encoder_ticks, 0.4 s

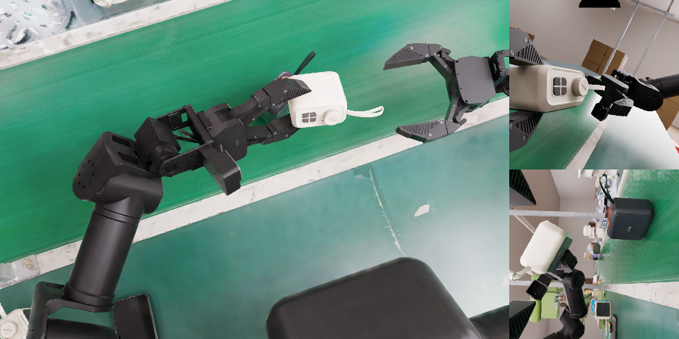R joints -31 -85 67 -96 110 37 -55, 373 -237 198, 19 98 -9, -98 19 -4, 108. L joints -30 28 -38 -96 -16 -31 -41, 408 -109 205, 14 -98 -15, -45 7 -89, 54. Camera 150 63 973, 22 -8 -97, -32 -95 0
1696,1075,2812,959,3302,2466,1417,108,1710,2362,1616,954,1871,1697,1576,54

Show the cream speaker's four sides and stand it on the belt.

1696,1075,2812,959,3302,2464,1416,108,1768,2358,1686,901,1537,1590,1798,12
